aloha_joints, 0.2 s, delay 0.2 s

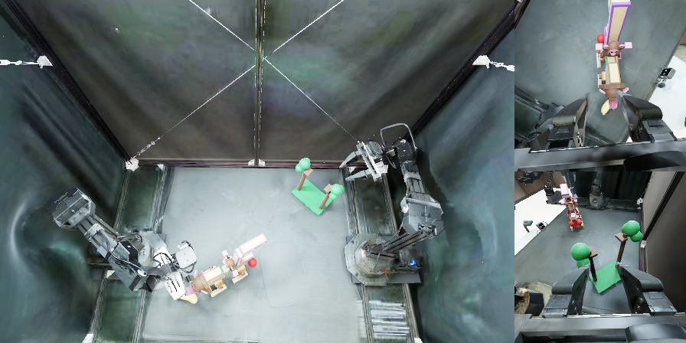R joints -101 0 20 58 105 -118, 275 -335 256, -27 87 -41, 96 28 -3, 46. L joints -39 -26 25 28 82 -73, -81 215 250, 26 -42 -87, -85 -52 0, 46. Camera -223 8 1241, 45 -1 -89, 1 -100 2
[-0.684, -0.460, 0.433, 0.488, 1.431, -1.277, 0.74, -1.756, -0.007, 0.342, 1.013, 1.825, -2.055, 0.74]

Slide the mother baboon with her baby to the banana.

[-0.684, -0.459, 0.433, 0.488, 1.430, -1.277, 0.75, -1.771, -0.028, 0.304, 1.014, 1.858, -2.025, 0.76]
